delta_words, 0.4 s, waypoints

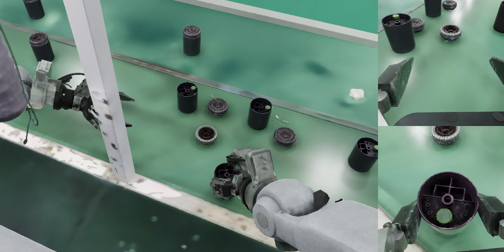R 89 732 468, -23 71 66, 95 0 32, 61. L -151 698 644, 94 34 2, 2 0 -100, 88. Camera 790, 0 76 65, 100 0 0

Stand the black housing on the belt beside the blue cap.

R left 31 up 46 away 33 tipaway 1 close 12 L right 0 tipaway 0
